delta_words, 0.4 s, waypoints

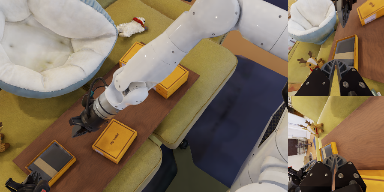R -233 886 424, -68 71 -20, 61 69 39, 0. L -337 885 292, -14 53 84, 70 65 -29, 0. Camera 974, 0 83 55, 100 0 0

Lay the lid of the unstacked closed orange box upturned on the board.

R right 48 away 21 tipnear 4 cw 1 tipright 1 L right 53 down 2 away 17 cw 18 tipleft 18
